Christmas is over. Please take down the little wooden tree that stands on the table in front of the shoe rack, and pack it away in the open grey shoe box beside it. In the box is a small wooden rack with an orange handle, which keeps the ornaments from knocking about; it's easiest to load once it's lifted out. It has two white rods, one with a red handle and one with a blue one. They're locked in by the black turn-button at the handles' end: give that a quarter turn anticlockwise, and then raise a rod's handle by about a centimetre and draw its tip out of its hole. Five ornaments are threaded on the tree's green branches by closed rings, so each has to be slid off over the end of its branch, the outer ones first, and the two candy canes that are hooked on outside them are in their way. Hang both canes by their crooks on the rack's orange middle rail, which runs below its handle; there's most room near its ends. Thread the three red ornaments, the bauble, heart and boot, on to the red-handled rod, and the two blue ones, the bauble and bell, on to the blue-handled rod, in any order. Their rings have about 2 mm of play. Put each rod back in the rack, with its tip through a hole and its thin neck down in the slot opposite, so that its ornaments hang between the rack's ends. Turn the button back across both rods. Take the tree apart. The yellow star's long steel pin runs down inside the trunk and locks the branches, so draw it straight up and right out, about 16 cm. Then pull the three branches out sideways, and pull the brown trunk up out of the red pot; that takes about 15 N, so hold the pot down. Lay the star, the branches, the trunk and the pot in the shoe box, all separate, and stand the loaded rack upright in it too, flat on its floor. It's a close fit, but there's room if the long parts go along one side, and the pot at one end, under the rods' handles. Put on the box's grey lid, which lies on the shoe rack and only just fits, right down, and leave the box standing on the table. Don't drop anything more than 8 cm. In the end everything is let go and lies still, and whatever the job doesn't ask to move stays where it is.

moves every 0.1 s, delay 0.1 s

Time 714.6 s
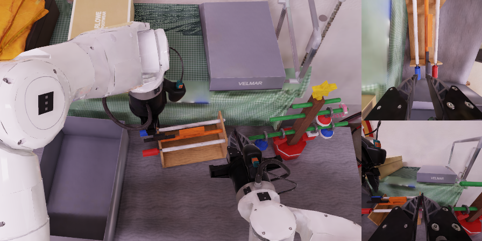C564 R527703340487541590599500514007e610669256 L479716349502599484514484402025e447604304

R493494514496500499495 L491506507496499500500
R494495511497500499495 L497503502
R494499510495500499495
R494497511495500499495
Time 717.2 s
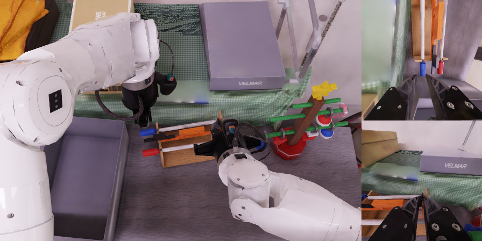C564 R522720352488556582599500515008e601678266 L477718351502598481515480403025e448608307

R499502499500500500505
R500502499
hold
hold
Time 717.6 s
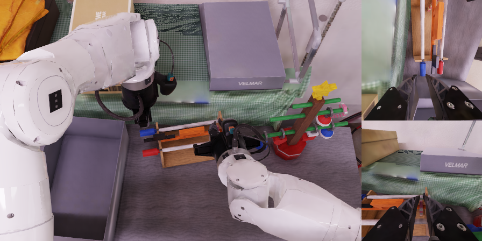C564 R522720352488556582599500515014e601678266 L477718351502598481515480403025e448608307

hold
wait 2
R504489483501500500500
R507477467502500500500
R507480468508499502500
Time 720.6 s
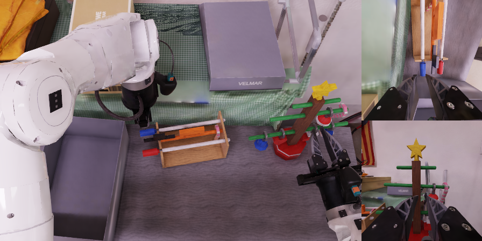C564 R577700338483496599599501517021e619638239 L477718351502598481515480403025e448608307

R518493505
R518493506
R518493506
R514494505
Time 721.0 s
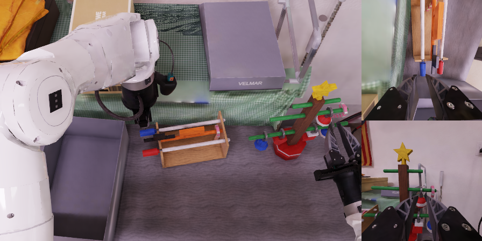C564 R584698339483496599599500517021e619634237 L477718351502598481515480403025e448608307

R511495504
R510495503
R509496503
R508496503
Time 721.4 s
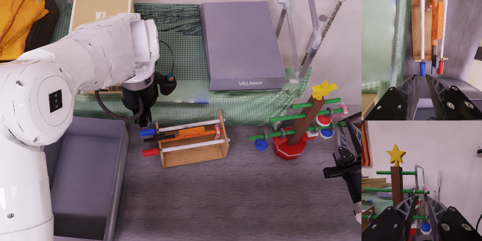C564 R588697340483496599599500517021e619633237 L477718351502598481515480403025e448608307

R507496503
R508496503
R505496502
R502497502
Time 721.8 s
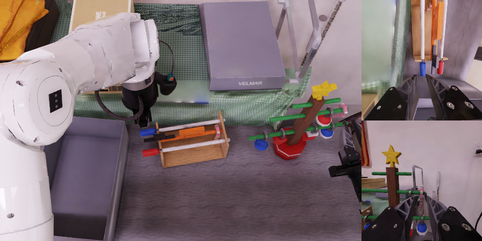C564 R590697340484496599599500516021e619632237 L477718351502598481515480403025e448608307

R500497501
R500497501
R500498501
R500498501
R500498501
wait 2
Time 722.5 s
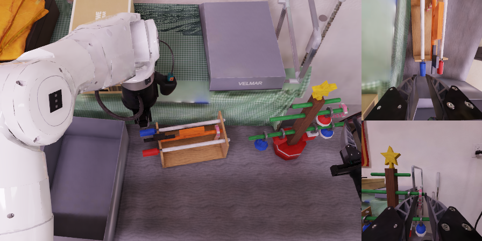C564 R591696341484496599599500516021e619632237 L477718351502598481515480403025e448608307

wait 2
R498495507500501500500
R496490514500502500500
R495491517
R495496516
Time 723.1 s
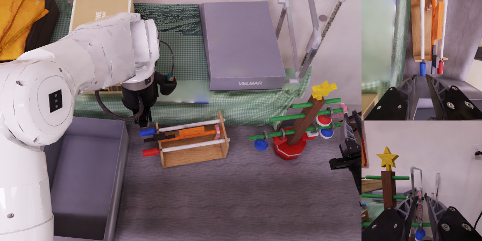C564 R590693345485496599599500515021e619632237 L477718351502598481515480403025e448608307

R496500512
R498500509
R500501504500500500479
R500501502500501500479
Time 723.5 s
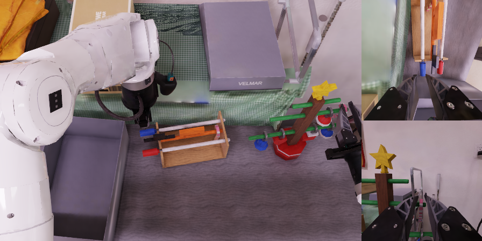C564 R589693349485495599599500515010e619634238 L477718351502598481515480403025e448608307

R500502501500501500490
R499501500500500500495
R499501499500499500495
R499501499500500500495
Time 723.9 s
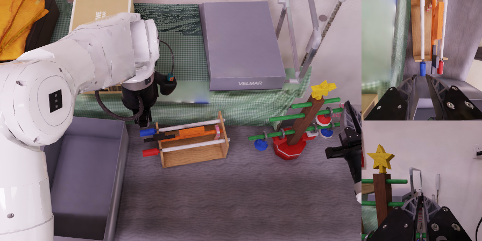C564 R589693349485495599599500515006e619635238 L477718351502598481515480403025e448608307

R501502500
R500502500
R507501501
R515500502
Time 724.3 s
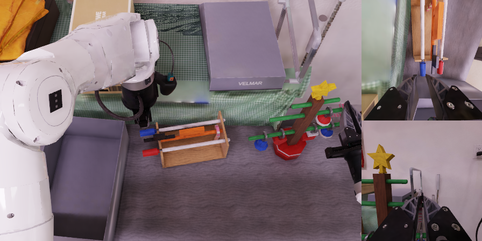C564 R589693349485495599599500515006e619634237 L477718351502598481515480403025e448608307

R520500489
R521500474
R513503478
R494504481
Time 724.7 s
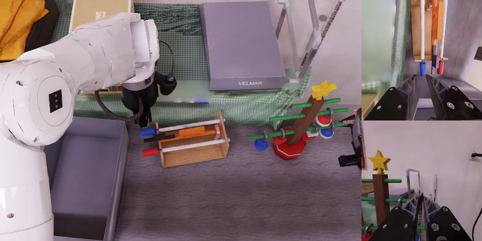C564 R596693342486495599599500514006e618630236 L477718351502598481515480403025e448608307

R478502478
R480504481e500501493
R477504489e501507495
R470503494
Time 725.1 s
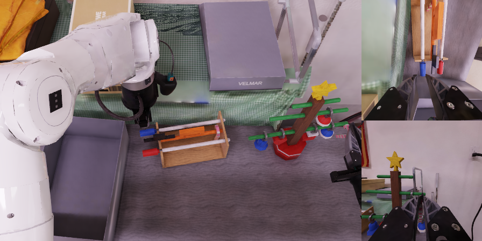C564 R588695336486496599599499514006e618630235 L477718351502598481515480403025e448608307

R461503494
R473502496
R473502496
R468503495
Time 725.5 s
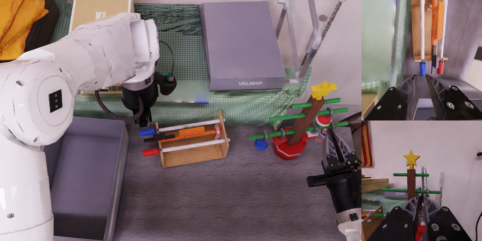C564 R576696335486495599599499513006e619636237 L477718351502598481515480403025e448608307

R461504494
R473503495
R473504495
R469504494
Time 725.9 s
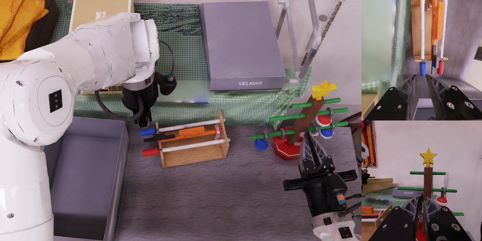C564 R564698333486495599599498514006e619643240 L477718351502598481515480403025e448608307

R462504493
R473503495
R473503495
R469504494
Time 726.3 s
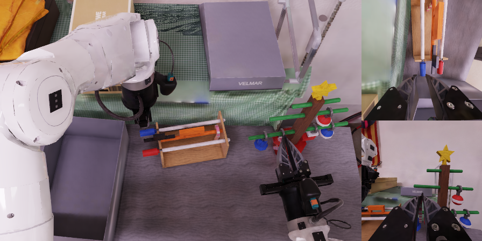C564 R552699332486495599599498514006e617652244 L477718351502598481515480403025e448608307

R462504493
R473503495
R473503500497499501495
R468504503494500500495
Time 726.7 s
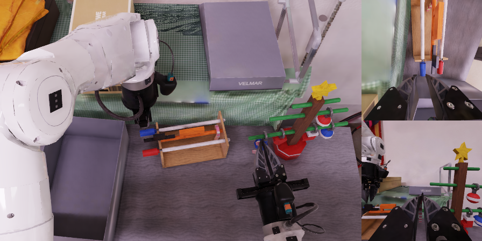C564 R540702330486498599599499514006e615662248 L477718351502598481515480403025e448608307

R471499504496500501495
R478497514491500500495
R481499524484500498495
R478490529483499498495
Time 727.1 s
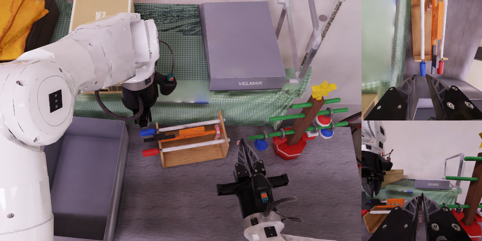C564 R530705335486516598599499514006e611668254 L477718351502598481515480403025e448608307

R478490530484499498495
R479489529486500498495
R482490525488500498495
R487491521491500499495
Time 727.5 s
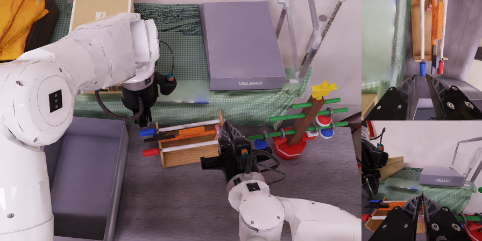C564 R522704345486541590599500515006e607670264 L477718351502598481515480403025e448608307

R494493514496501500495
R496495512497501499495
R495498510495501498495
R495495512495501499495
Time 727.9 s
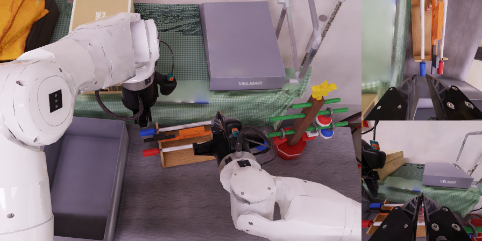C564 R520704350487548586599500515006e604671270 L477718351502598481515480403025e448608307

R495496510496500500495
R497496510497501500495
R497498508497501499495
R497497508497500499495
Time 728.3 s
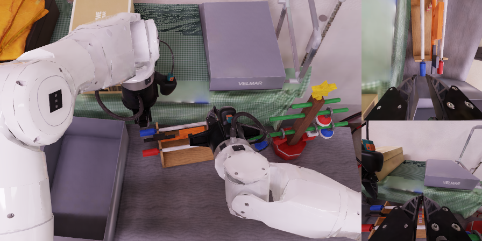C564 R518704352487554583599500515006e601672274 L477718351502598481515480403025e448608307

R497497508497500499495
R499497507
R500498504
R501499502
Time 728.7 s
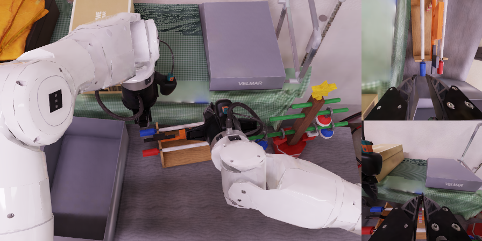C564 R517703354487557581599500516006e599672277 L477718351502598481515480403025e448608307

R501498501
R501498501
R501498501
hold
hold
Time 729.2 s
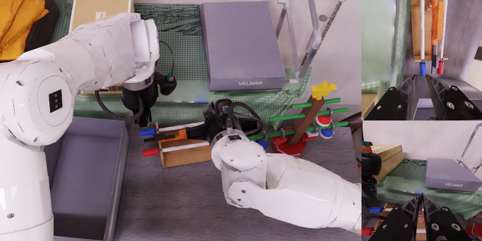C564 R517703354488557582599500515006e599672277 L477718351502598481515480403025e448608307

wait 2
R500506499
R500512499
R500521497
R501525496
R502527494
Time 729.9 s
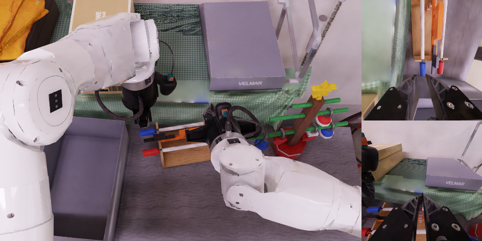C564 R517708354487556582599500515006e599673275 L477718351502598481515480403025e448608307

R502527494
R502527495
R502526495
R501521496
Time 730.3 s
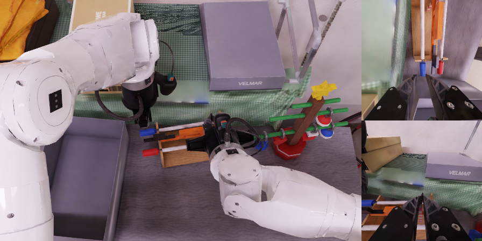C564 R518717353488556582599500515006e599675273 L477718351502598481515480403025e448608307

R500516498
R499509499499501500514
R500505499499501500508
R500503499500500500505
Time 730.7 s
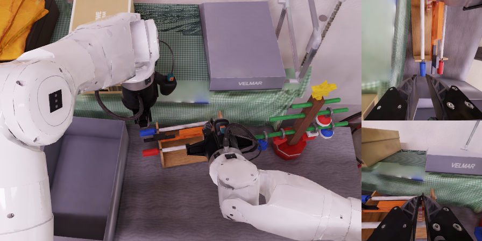C564 R517721352488556582599500514015e599676273 L477718351502598481515480403025e448608307

R500503499
R500503498
R501502499
hold
